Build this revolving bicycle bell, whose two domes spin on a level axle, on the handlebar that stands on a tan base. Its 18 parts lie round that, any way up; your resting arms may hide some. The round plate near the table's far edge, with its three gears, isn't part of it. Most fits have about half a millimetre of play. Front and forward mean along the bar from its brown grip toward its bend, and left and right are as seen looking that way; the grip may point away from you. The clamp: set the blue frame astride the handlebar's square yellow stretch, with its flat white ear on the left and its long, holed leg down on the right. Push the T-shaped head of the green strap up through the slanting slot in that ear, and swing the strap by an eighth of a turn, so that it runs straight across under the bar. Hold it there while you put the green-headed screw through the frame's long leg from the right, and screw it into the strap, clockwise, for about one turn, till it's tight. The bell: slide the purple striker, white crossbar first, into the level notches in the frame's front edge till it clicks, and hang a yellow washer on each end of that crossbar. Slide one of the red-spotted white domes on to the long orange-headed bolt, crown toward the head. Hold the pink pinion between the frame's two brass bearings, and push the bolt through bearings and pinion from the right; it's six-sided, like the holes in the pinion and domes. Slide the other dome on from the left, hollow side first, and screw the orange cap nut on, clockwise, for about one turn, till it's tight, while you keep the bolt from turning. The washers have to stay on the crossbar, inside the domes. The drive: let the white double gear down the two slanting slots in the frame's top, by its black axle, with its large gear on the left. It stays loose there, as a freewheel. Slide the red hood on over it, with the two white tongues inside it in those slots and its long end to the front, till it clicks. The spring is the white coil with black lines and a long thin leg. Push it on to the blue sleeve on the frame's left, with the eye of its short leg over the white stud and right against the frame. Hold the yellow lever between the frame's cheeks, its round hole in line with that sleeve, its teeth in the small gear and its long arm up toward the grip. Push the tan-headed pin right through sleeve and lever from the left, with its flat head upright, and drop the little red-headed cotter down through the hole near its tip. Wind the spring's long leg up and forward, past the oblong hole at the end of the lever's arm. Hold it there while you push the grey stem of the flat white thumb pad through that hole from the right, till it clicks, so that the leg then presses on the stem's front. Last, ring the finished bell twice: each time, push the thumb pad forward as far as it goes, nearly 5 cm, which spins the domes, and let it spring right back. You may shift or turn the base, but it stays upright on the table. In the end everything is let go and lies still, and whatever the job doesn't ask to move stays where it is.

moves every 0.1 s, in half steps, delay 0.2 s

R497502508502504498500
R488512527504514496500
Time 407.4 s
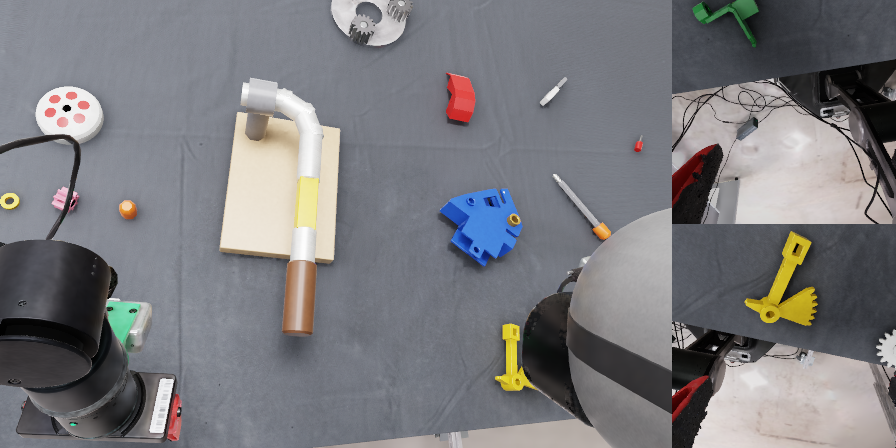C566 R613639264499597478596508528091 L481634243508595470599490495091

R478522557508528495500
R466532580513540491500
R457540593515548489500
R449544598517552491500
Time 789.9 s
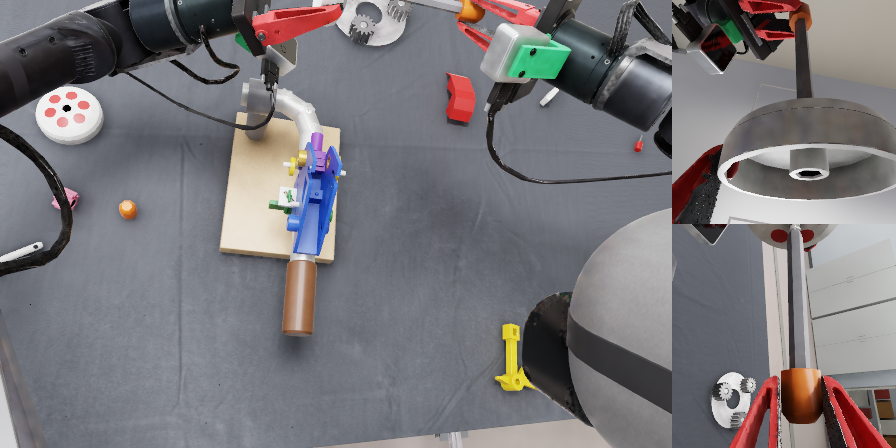C566 R555591343433534566504413549020 L523588343587451502505513599084

L510500499
L510500501
L510500501
L510500499
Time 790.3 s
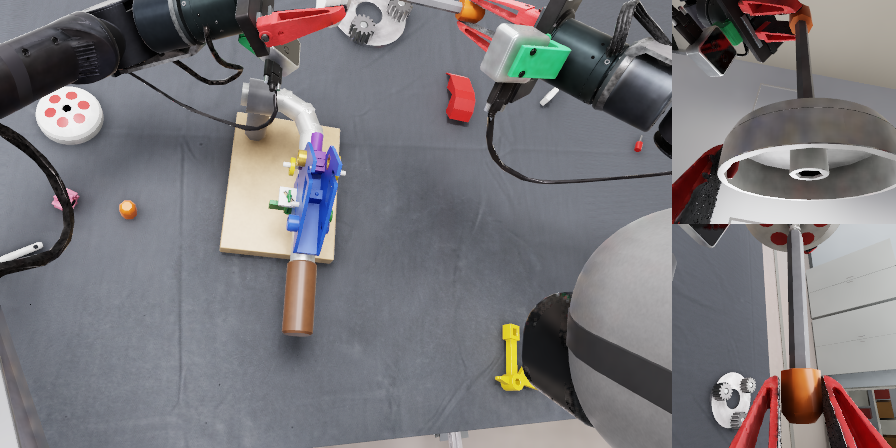C566 R555591343433534566504413549020 L524588343587451502505513599084

L508500501
L506500500
L506502500
L504502500
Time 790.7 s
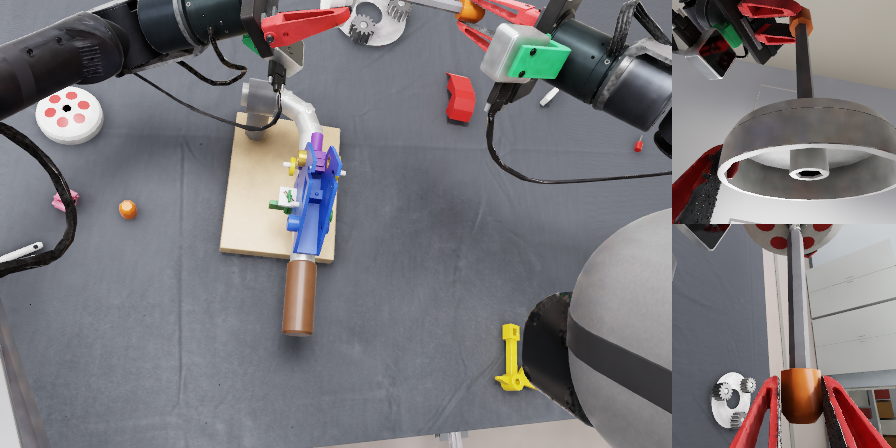C566 R555591343433534566504413549020 L525588343587451502505513599084

hold
hold
hold
hold
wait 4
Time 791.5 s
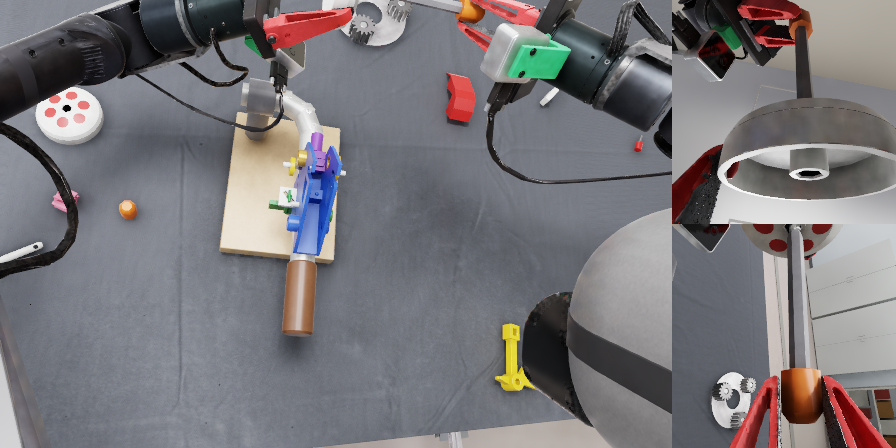C566 R555591343433534566504413549020 L526588343587451502505513599084

hold
L504498500
L506498500
L508496501
L506496500
L506496500
L506496500
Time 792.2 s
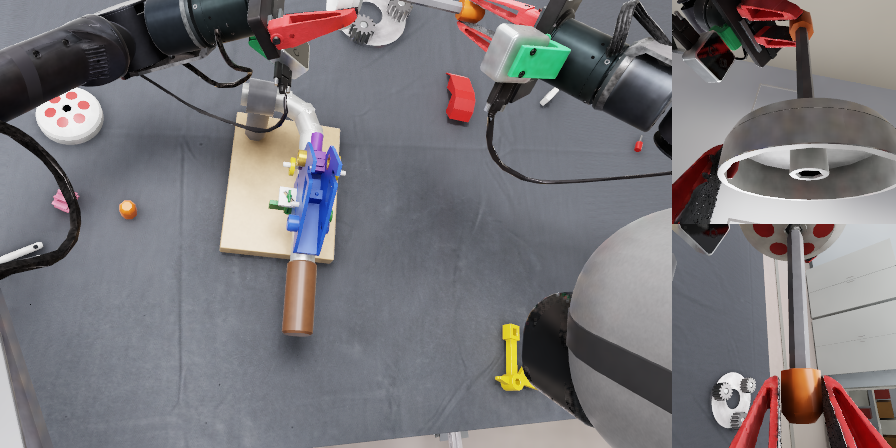C566 R555591343433534566504413549020 L527588343587451503505514599084

L506496500
L506496500
L504496500
L504496500
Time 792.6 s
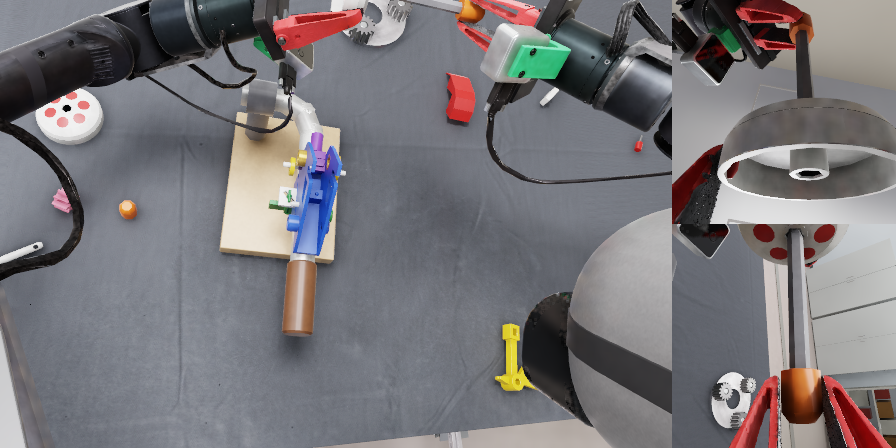C566 R555591343433534566504413549020 L528588343587451503505514599084

L504496500
L504496500
L504496500
L506496500
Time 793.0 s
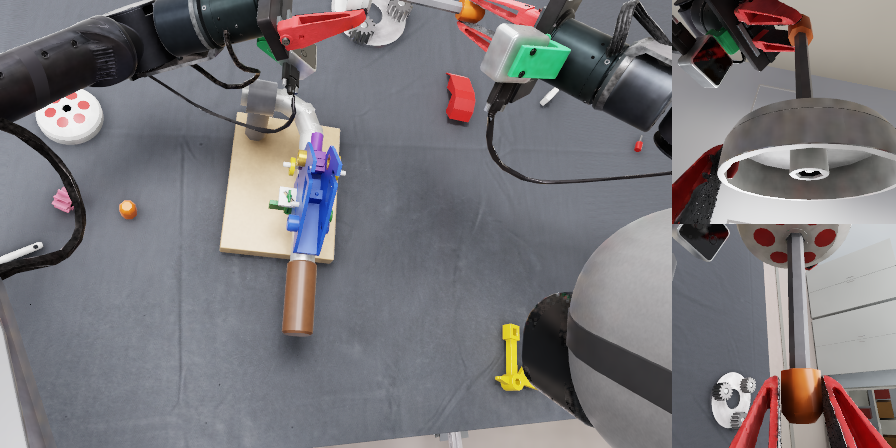C566 R555591343433534566504413549020 L529588343587451503505514599084

L506496500
L504496500
L502496500
L500496500
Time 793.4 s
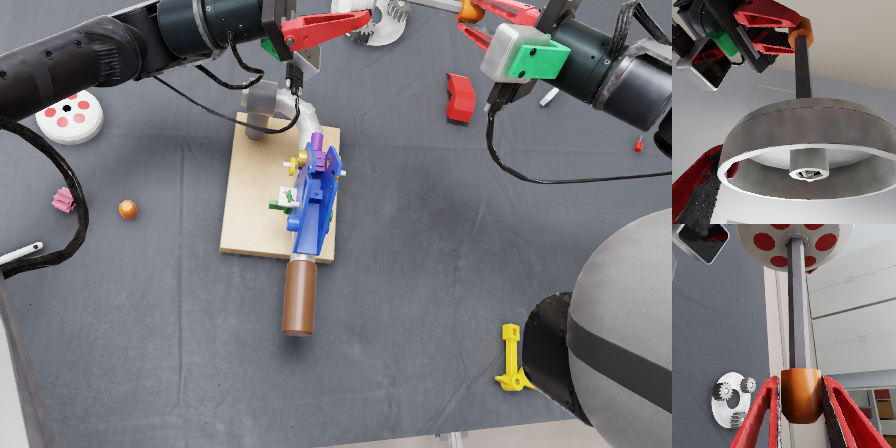C566 R555591343433534566504413549020 L530588343587451503505514599084

L500496500
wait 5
L506500500
L512502499
L516502497
